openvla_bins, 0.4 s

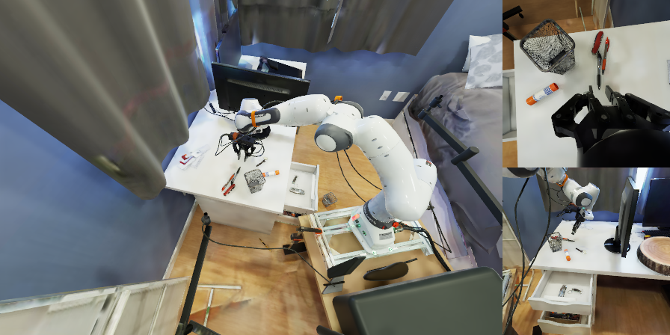R -52 -52 1172, -13 84 53, -94 -28 21, 36. Camera 1046, 0 -55 -84

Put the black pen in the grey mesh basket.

128 129 131 128 128 129 101
